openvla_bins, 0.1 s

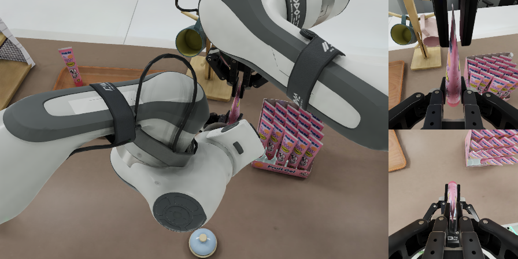R 86 -76 677, 1 57 82, 95 26 -19, 12. L 86 -25 755, 31 -39 87, 93 29 -20, 23. Camera 851, -1 -57 -82

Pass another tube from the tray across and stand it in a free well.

128 129 128 128 128 128 31 128 128 128 128 128 128 1
